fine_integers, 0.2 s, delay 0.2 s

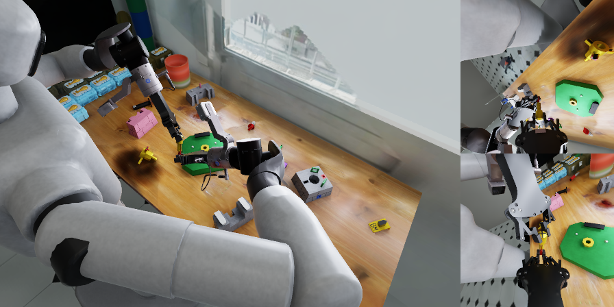R 274 -30 152, -25 83 -50, 89 -1 -46, 7. L 299 1 204, -4 -61 -79, 54 66 -53, 20. Camera 49 -447 735, 45 43 -78, 69 -73 0
27418,-2982,15163,-16944,-12862,-4235,668,29919,95,20424,8158,27254,-9382,1983

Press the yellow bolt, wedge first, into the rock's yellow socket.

27622,-2925,15361,-16914,-12870,-4286,0,29920,98,20421,8160,27258,-9395,0
